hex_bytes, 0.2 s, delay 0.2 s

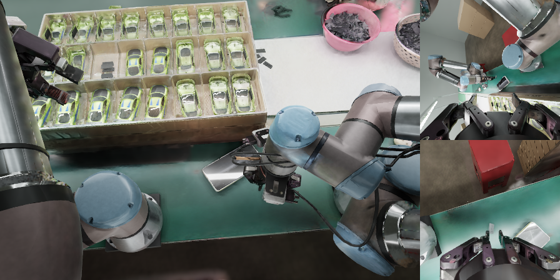R 136 737 256, 0 100 0, -97 0 23, 27. L -240 410 318, 77 62 -16, -60 79 12, 87. Camera 788, -1 88 47, 100 1 0

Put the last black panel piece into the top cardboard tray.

8018047F88008027F6AFC800800800800800800016
